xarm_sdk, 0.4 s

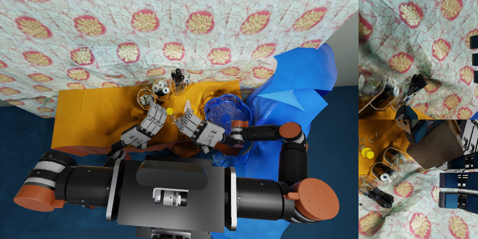R 300 -31 329, 63 53 -57, -42 -39 -82, 41, tips -98 -59 140, -111 -128 142, -71 -124 130, -45 -140 126. L 344 158 273, 95 0 -32, 30 -32 90, 117, tips -103 43 145, -142 182 139, -111 196 138, -80 208 137. Camera 36 -15 1238, 31 2 -95, 7 -100 0
right.set_servo_cartesian([300.3, -30.9, 328.5, -125.1, -1.1, -49.1])
right.set_gripper_position(243)
right.move_thumb(-98.2, -58.8, 140.2)
right.move_index(-110.9, -128.3, 142.2)
right.move_middle(-71.3, -124.4, 130.2)
right.move_ring(-45.2, -139.9, 126.5)
left.set_servo_cartesian([344.3, 158.1, 272.6, 109.6, -17.9, 84.0])
left.set_gripper_position(685)
left.move_thumb(-102.8, 42.8, 145.4)
left.move_index(-141.9, 182.0, 138.8)
left.move_middle(-111.4, 196.4, 138.3)
left.move_ring(-79.5, 207.9, 137.2)

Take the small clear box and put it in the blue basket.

right.set_servo_cartesian([295.8, -29.0, 323.7, -125.0, -2.2, -48.1])
right.set_gripper_position(233)
right.move_thumb(-98.7, -58.9, 140.1)
right.move_index(-111.0, -128.6, 142.3)
right.move_middle(-71.8, -125.1, 130.6)
right.move_ring(-45.5, -140.3, 126.7)
left.set_servo_cartesian([344.2, 158.0, 272.6, 109.6, -17.9, 83.9])
left.set_gripper_position(698)
left.move_thumb(-102.8, 43.0, 145.4)
left.move_index(-141.5, 181.4, 139.0)
left.move_middle(-111.0, 195.8, 138.5)
left.move_ring(-79.2, 207.2, 137.4)
